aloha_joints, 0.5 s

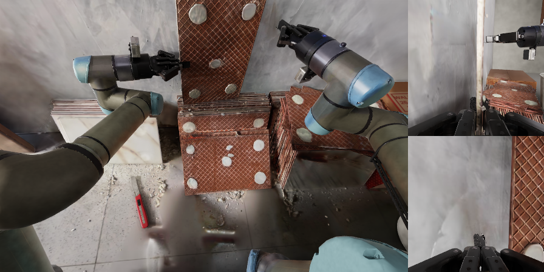R joints 69 -88 106 -191 -53 -3, 674 -247 563, 95 29 -9, -29 96 0, 0. L joints 77 -59 84 -194 -155 -169, 661 42 447, 19 -98 -9, -98 -19 2, 9. Camera 126 26 858, 52 -6 -85, -6 -100 3
[1.340, -1.027, 1.470, -3.384, -2.707, -2.954, 0.10, 1.212, -1.544, 1.847, -3.340, -0.927, -0.058, 0.00]

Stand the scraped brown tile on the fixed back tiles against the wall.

[1.345, -1.020, 1.471, -3.379, -2.711, -2.959, 0.00, 1.203, -1.561, 1.862, -3.338, -0.918, -0.061, 0.00]
